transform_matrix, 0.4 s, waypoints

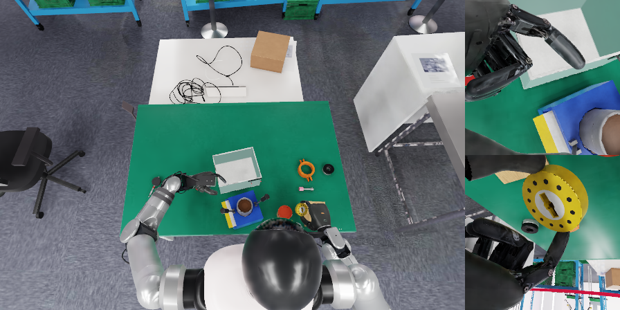R 276 -258 153, 42 29 -86, 90 -6 42, 56, tips 36 124 124, 46 157 149, 30 99 79, 7 105 80, -18 110 73. L 381 118 232, -64 -66 -39, -75 41 52, 74, tips 91 -100 124, 94 -155 139, 48 -91 76, 27 -99 79, 11 -103 74. Camera 51 53 1287, 42 0 -91, -4 -100 -2
right matrix: -0.071 0.903 0.424 0.276 0.954 -0.063 0.294 -0.258 0.292 0.425 -0.857 0.153; gripper: 0.056; thumb: 0.036 0.124 0.124; index: 0.046 0.157 0.149; middle: 0.030 0.099 0.079; ring: 0.007 0.105 0.080; little: -0.018 0.110 0.073
left matrix: 0.183 -0.745 -0.641 0.381 -0.628 0.413 -0.659 0.118 0.756 0.523 -0.393 0.232; gripper: 0.074; thumb: 0.091 -0.100 0.124; index: 0.094 -0.155 0.139; middle: 0.048 -0.091 0.076; ring: 0.027 -0.099 0.079; little: 0.011 -0.103 0.074

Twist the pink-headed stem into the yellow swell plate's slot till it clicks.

right matrix: -0.345 0.768 0.539 0.292 0.880 0.065 0.471 -0.155 0.327 0.637 -0.698 0.210; gripper: 0.011
left matrix: 0.476 -0.493 -0.728 0.355 -0.435 0.588 -0.682 0.075 0.765 0.641 0.065 0.271; gripper: 0.091; thumb: 0.093 -0.092 0.127; index: 0.095 -0.161 0.139
